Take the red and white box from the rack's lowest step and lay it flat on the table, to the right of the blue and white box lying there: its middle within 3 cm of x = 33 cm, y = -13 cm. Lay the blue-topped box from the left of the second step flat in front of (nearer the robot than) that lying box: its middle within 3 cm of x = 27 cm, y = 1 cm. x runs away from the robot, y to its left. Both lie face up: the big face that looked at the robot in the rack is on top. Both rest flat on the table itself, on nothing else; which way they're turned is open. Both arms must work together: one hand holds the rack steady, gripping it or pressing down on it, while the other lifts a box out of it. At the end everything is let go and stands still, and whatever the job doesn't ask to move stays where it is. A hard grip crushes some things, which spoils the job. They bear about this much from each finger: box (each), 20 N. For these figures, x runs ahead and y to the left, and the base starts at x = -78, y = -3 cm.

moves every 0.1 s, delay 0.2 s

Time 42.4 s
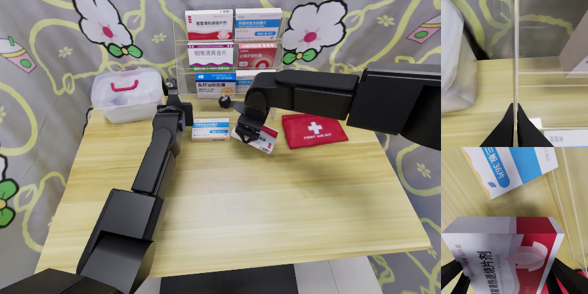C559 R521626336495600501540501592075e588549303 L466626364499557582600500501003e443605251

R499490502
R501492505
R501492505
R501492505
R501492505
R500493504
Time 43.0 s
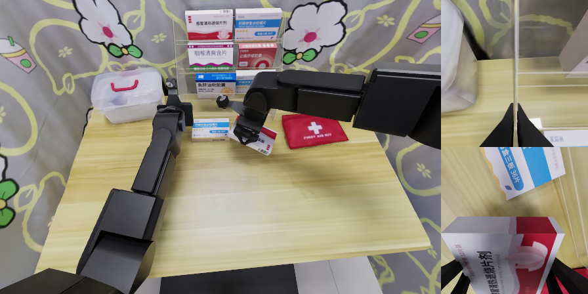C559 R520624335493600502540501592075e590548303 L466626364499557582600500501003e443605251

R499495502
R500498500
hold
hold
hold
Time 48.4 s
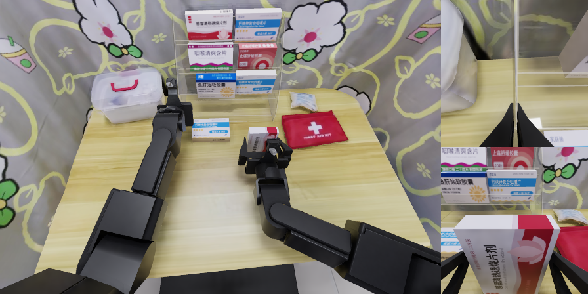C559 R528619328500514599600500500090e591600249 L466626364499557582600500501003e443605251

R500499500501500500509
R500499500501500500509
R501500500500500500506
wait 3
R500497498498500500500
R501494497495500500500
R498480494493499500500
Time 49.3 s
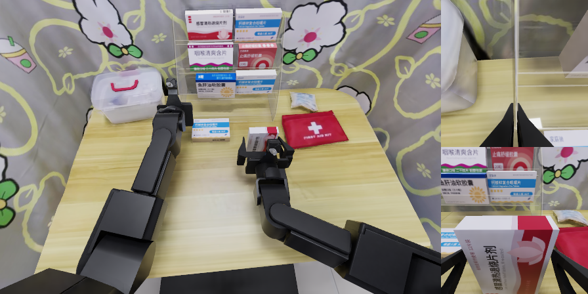C559 R529620328501516599600500499098e591599250 L466626364499557582600500501003e443605251

R496467493491498500500
R496459498490497501500
R495460498489497502500e507482532
R494467499487497502500e504484527
R497478499484499502500
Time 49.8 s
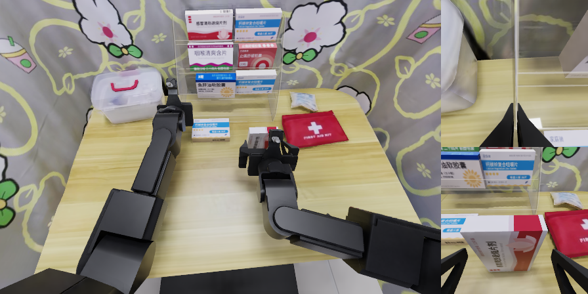C559 R528613323502541591600498499098e593594260 L466626364499557582600500501003e443605251

R498473506487498500500
R498472508487498500500e501484522
R500477506486499500500e500493509
R501485501482502502500
R497494505484500502500
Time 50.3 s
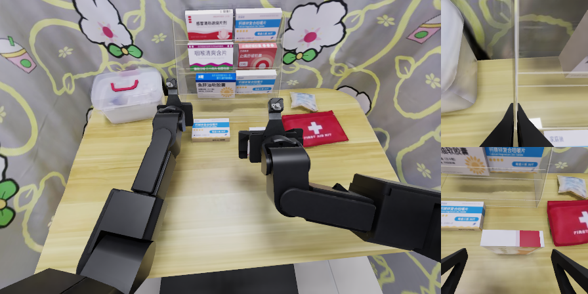C559 R529607322502571570600498500098e594586273 L466626364499557582600500501003e443605251

R497487512496500502500
R501484510e498493498
R501486505503498497500e497503482 Le501488499
R504497494497503501500e500499487 Le500488499
R498488500491500500500e502432558 L500499498e500490499
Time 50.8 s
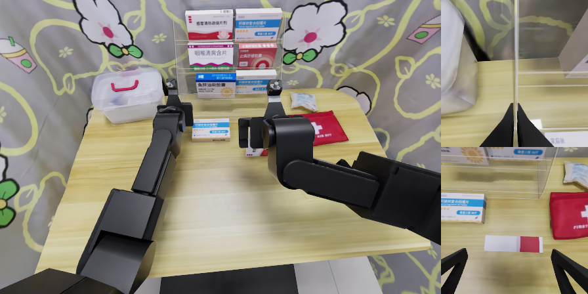C559 R528611323500580560600499500098e593582281 L464631364499555583600501501003e442609250

R499483508485500500500 L500499498
R508471525491496494500
R507488514486499497500
R503502503480501499500
R504493514484501499500
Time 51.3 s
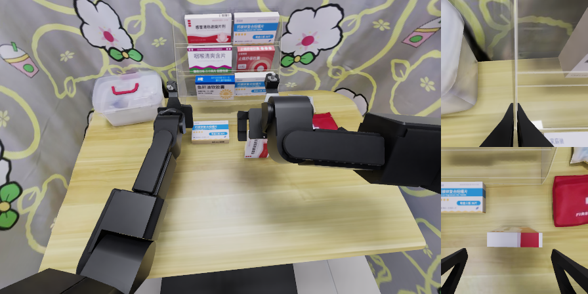C560 R527608322498594533600501504098e594563295 L465629364497557582600501503003e444605250

R504487520487501499500
R504492515485502499500
R504494515484501498500
R502494516484501498500
R502495517484502498500
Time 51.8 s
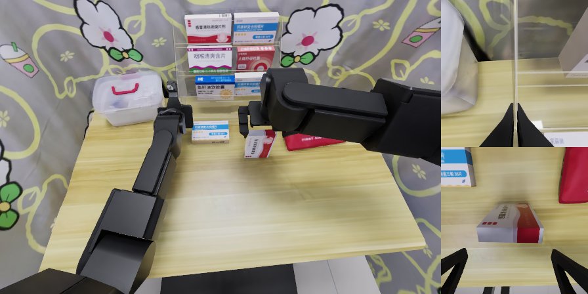C560 R528609323499600496600501504098e593553301 L465629364497557582600501503003e444605250

R503498515484501498500
R504500516484501498500
R504500515484502497500
R505500516484502496500
R505499516488501497500
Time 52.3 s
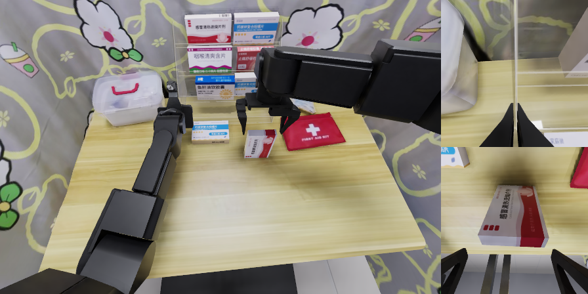C560 R527609325499592460600502504098e587541308 L465629364497557582600501503003e444605250

R507499517492502496500
R506498511496502497500
R506498511502501497500
R503496506
R502496505
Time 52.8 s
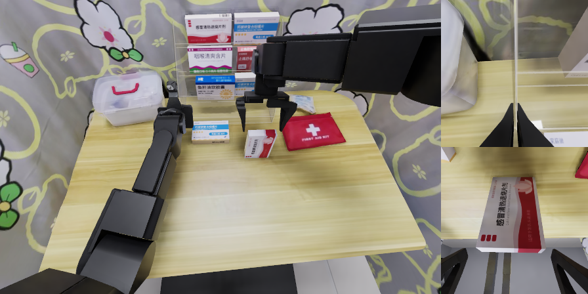C560 R528610328501584445600500502098e579533312 L465629364497557582600501503003e444605250

R502496505
R502496505
R502496505
R501497503
R501499501
hold
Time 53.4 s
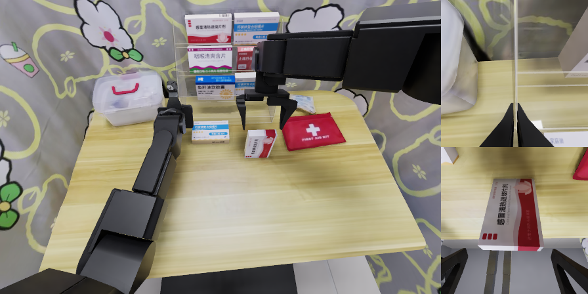C560 R528609329501584446600501502098e578532312 L465629364497557582600501503003e444605250

hold
R500502501
R501505502
R502513502501500499500
R502520500e491500502
R500524494500500500500e489501502
R502522493
R500516492
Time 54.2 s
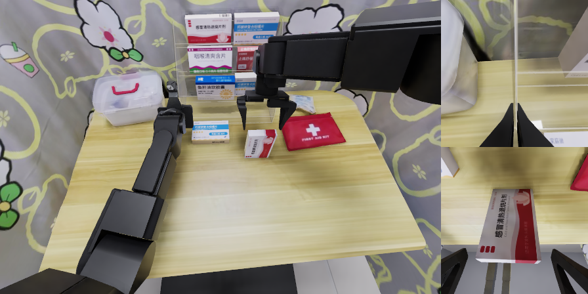C560 R529616330502586449600499503098e577532312 L465629364497557582600501503003e444605250

R498518488
R498518485497501500500
R498514487497500500500
R497507491e496502500
R497505493
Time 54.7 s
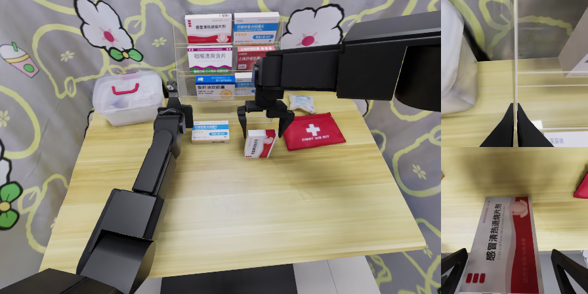C560 R530621329502587450600499503098e576535312 L465629364497557582600501503003e444605250

R498503494
R497502496
R497502496
R497502496499500501495
R498502496499500501495
R499501497499500500494
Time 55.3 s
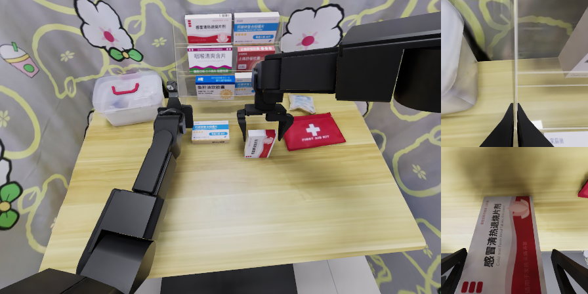C560 R529622327502586450600499503097e575535312 L465629364497557582600501503003e444605250

R499500499499500500494
R499500499499500500494
hold
hold
hold
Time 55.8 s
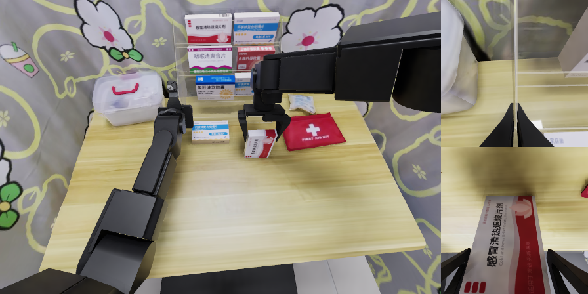C560 R529622327502586449600499503087e575535312 L465629364497557582600501503003e444605250

hold
R501501500500501500495
R501500500500501500495
R501500500500500500494
hold
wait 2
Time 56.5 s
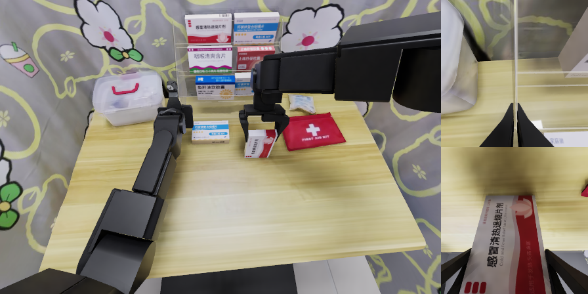C560 R529622327502586449600499503079e575535312 L465629364497557582600501503003e444605250

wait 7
R500500499500500500495
R500500500500500500495
hold
hold
hold
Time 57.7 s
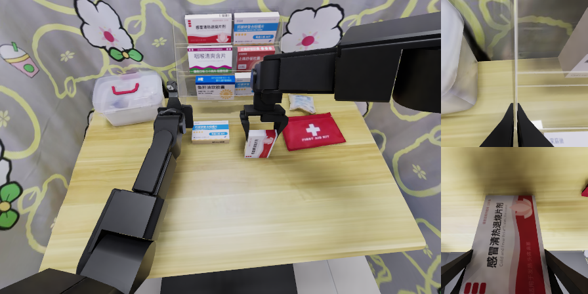C560 R529622327502586449600499503076e575535312 L465629364497557582600501503003e444605250

hold
R500500500500500500495
R500500500500500500495
R500500500500500500495
R500500500500500500507
hold
R500496500502500500500
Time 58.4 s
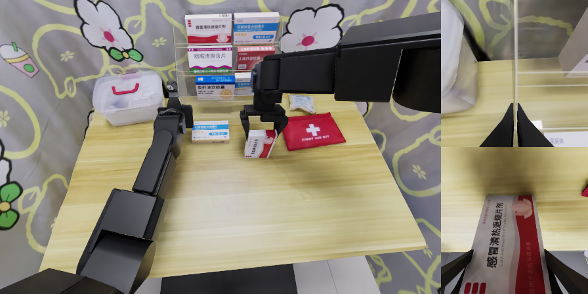C560 R529622327502586449600499503075e575535312 L465629364497557582600501503003e444605250

R500491500504500500500
R498486500509499501500
R499483501514499501500
R498483502517498501500
R497486502519497502500
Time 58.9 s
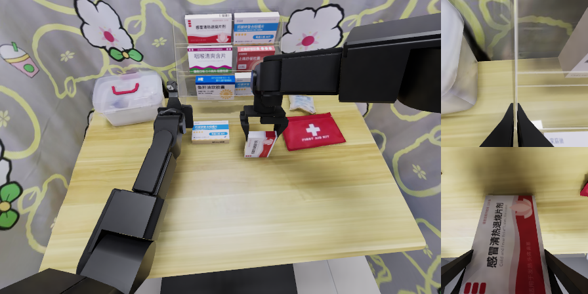C560 R529621326502591459600498500075e579535311 L465629364497557582600501503003e444605250

R495489500520497502500
R497492498520498502500
R496499493518497502500e517521490
R495501493517497501500
R494503494517498502500
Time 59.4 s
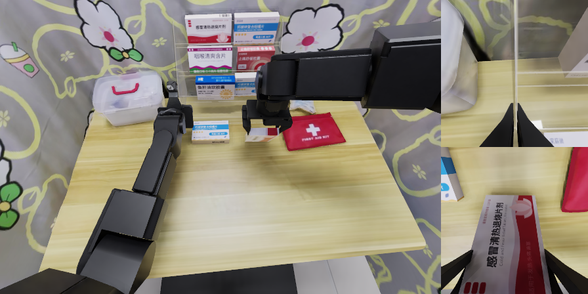C560 R529618330503600497600497501075e587538308 L465629364497557582600501503003e444605250

R494503498519497502500
R497505496519498502500
R498506496518498501500
R496506496517498501500
R496505499519498501500
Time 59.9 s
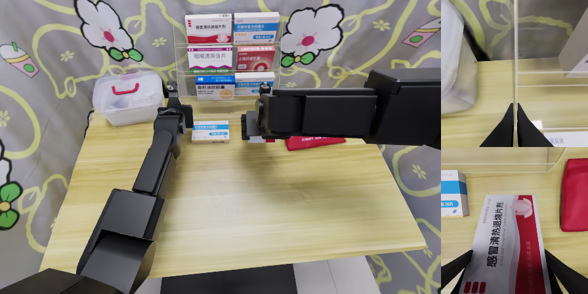C560 R528622330502595532600498502075e591552302 L465629364497557582600501503003e444605250

R496508498519499502500
R498511496518499502500
R500513497517500501500
R501511500516500500500
R500508500510500500500
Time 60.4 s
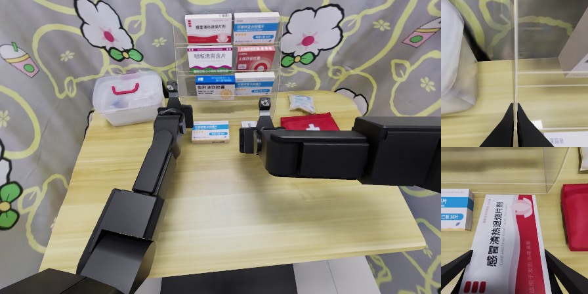C560 R527626332499576565600499503075e592568293 L465629364497557582600501503003e444605250

R501506503509501500500e500518485
R501502507512501501500
R502510500509501500500
R502508501507501499500
R502505504508501500500
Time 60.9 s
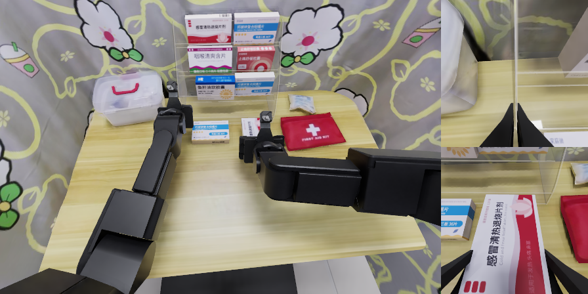C560 R527630332498562579600499503075e593578285 L465629364497557582600501503003e444605250

R499503506511501501500
R499507501507501500500
R499505500
R499497504
R499494505
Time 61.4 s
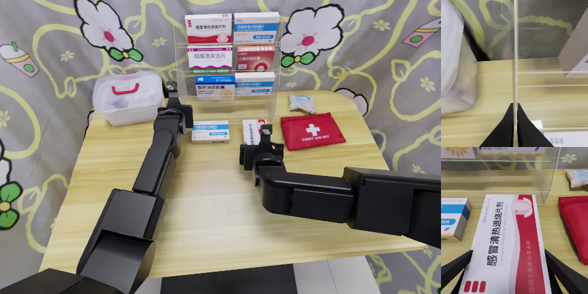C560 R528633332500553585600498502075e593584279 L465629364497557582600501503003e444605250

R498494505
R498496504
R498497503
R499497502
R500498502
